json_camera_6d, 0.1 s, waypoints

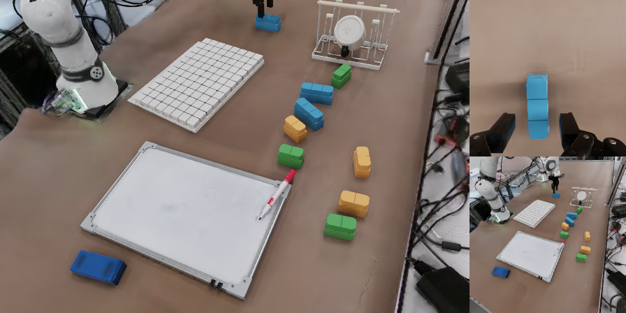R 115 -542 1294, 9 63 77, -50 70 -51, 53. Camera 740, -11 -63 -77
{"arm": {"position": [0.115, -0.542, 1.294], "rotation": [0.863, 0.335, -0.378, -0.496, 0.703, -0.511], "gripper": 0.053}}

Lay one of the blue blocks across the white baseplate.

{"arm": {"position": [0.121, -0.536, 1.299], "rotation": [0.865, 0.325, -0.381, -0.490, 0.705, -0.512], "gripper": 0.052}}
